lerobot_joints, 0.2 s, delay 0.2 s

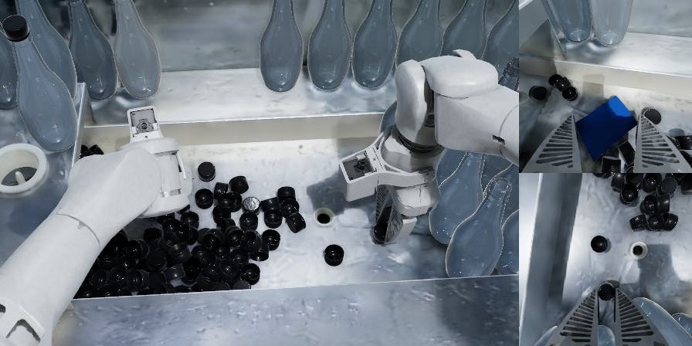R joints -20 -25 -95 -46 -2 -10 59, 593 -211 38, 6 1 -100, 97 22 6, 27. L joints 47 7 39 -48 -60 33 39, 703 145 38, 57 10 -82, 17 -99 -1, 104. Camera 20 17 981, 59 -3 -81, -6 -100 0
{"right_j1.pos": -20.1, "right_j2.pos": -24.6, "right_j3.pos": -95.0, "right_j4.pos": -46.0, "right_j5.pos": -1.5, "right_j6.pos": -10.3, "right_j7.pos": 58.8, "right_grip.pos": 23, "left_j1.pos": 46.7, "left_j2.pos": 7.2, "left_j3.pos": 39.5, "left_j4.pos": -47.6, "left_j5.pos": -59.7, "left_j6.pos": 32.6, "left_j7.pos": 38.6, "left_grip.pos": 87}

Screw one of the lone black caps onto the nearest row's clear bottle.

{"right_j1.pos": -16.9, "right_j2.pos": -30.5, "right_j3.pos": -94.9, "right_j4.pos": -57.8, "right_j5.pos": -1.2, "right_j6.pos": -16.3, "right_j7.pos": 61.6, "right_grip.pos": 19, "left_j1.pos": 48.8, "left_j2.pos": 10.4, "left_j3.pos": 35.6, "left_j4.pos": -60.7, "left_j5.pos": -64.1, "left_j6.pos": 40.5, "left_j7.pos": 47.1, "left_grip.pos": 84}
